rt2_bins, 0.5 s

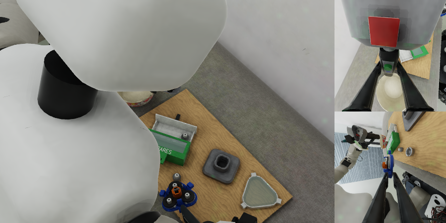R 141 -76 97, 21 92 -33, 0 -34 -94, 7. L 275 194 115, 35 -64 -68, -94 -27 -23, 31. Camera -46 -261 819, 34 44 -83, 79 -61 0

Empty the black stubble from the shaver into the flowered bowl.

0 128 128 128 128 128 128 255 126 151 128 141 133 131 254
